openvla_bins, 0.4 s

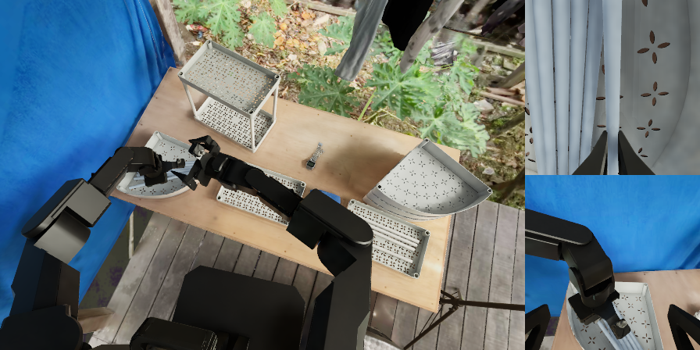R -220 -49 824, -89 -29 35, 40 -86 30, 98. L -360 15 1055, 0 35 94, 26 90 -34, 8. Camera 1026, -1 -34 -94

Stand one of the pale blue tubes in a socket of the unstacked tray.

128 128 128 128 128 128 254 139 105 97 135 126 104 0
